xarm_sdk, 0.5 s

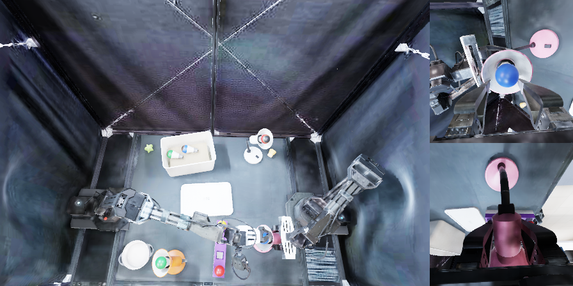R -129 -249 169, 1 38 -92, -100 1 -1, 34. L -121 -203 244, 4 -80 -60, 11 60 -79, 51. Camera -219 6 1230, 44 -1 -90, 2 -100 3
right.set_servo_cartesian([-128.9, -249.5, 169.0, -179.2, 22.6, -90.0])
right.set_gripper_position(462)
left.set_servo_cartesian([-121.1, -203.1, 244.2, -127.5, 6.3, 177.8])
left.set_gripper_position(692)

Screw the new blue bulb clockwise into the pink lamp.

right.set_servo_cartesian([-127.6, -248.1, 169.5, -179.3, 22.6, -90.6])
right.set_gripper_position(0)
left.set_servo_cartesian([-132.4, -205.4, 236.6, -127.2, 3.9, 178.2])
left.set_gripper_position(475)
